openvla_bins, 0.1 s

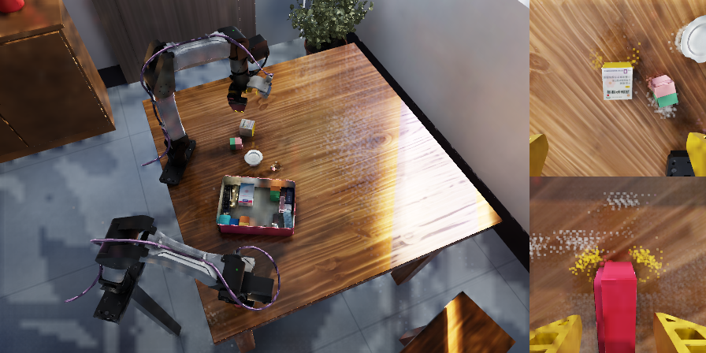R -71 337 1033, 4 42 91, 98 14 -11, 44. L -67 -268 1258, 10 56 82, -24 81 -53, 93. Camera 1084, -1 -54 -84

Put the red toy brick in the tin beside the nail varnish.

128 128 128 128 128 128 112 128 128 128 128 128 128 254
